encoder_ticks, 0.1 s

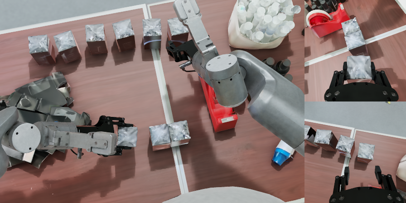R joints 23 28 -45 -97 67 47 -45, 496 -101 172, 62 14 -77, 25 -97 2, 52. L joints -48 51 92 -87 -19 -19 -38, 311 72 125, -6 -80 -60, -94 26 -24, 43. Camera 138 40 1253, 21 -4 -98, -18 -98 0
2305,2362,1531,942,2812,2582,1537,52,1503,2629,3099,1062,1826,1834,1619,43

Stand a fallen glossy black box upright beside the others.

2308,2324,1543,982,2813,2563,1505,53,1526,2633,3092,1075,1771,1838,1619,0
